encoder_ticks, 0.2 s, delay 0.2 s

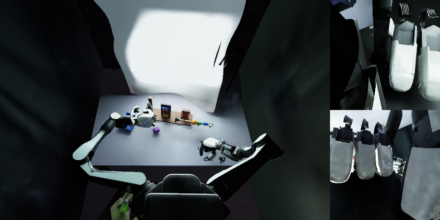R joints -77 -40 47 -15 53 -20, 234 -177 74, -56 73 -40, -83 -52 20, 20, tips 43 100 72, 45 53 77, 22 79 11, 36 77 -2, 48 76 -19. L joints 20 -40 64 91 -60 56, 447 195 212, 59 -7 -81, -14 -99 -1, 22, tips 17 -97 81, 21 -48 81, 16 -73 18, 32 -72 8, 49 -71 -4. Camera -127 50 1248, 51 3 -86, 6 -100 0
1176,1589,2577,1880,2652,1826,20,43,100,72,45,53,77,22,79,11,36,77,-2,48,76,-19,2279,1595,2780,3088,1367,2688,22,17,-97,81,21,-48,81,16,-73,18,32,-72,8,49,-71,-4

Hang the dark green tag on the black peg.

1176,1589,2577,1880,2652,1826,27,43,100,72,45,53,77,22,79,11,36,77,-2,48,77,-19,2269,1600,2795,3089,1354,2687,13,17,-98,81,21,-48,81,16,-73,18,32,-72,8,49,-71,-4
